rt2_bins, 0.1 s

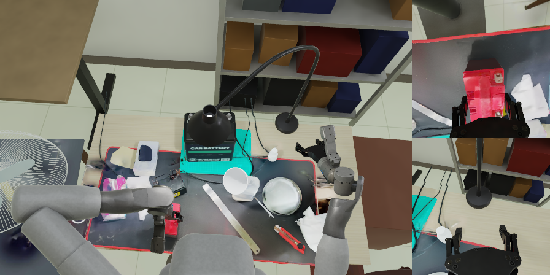R 573 -335 144, 78 21 -59, 27 -96 1, 72. L 260 170 86, -1 0 -100, 4 100 0, 66. Camera 29 24 1251, 44 3 -90, 7 -100 1

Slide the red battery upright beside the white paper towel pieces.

0 128 128 128 128 128 128 0 128 128 128 128 128 128 0
